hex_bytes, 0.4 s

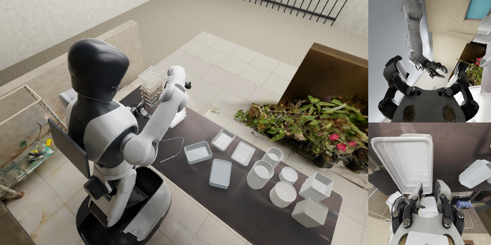R -46 1003 913, -1 100 0, 72 1 -69, 30. L -229 973 810, 72 -58 -39, 51 82 -28, 120. Camera 1263, 0 80 59, 100 0 0

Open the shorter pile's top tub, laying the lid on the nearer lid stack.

80480E8057F78067FEC0E7FD7FB8078037F97FD000
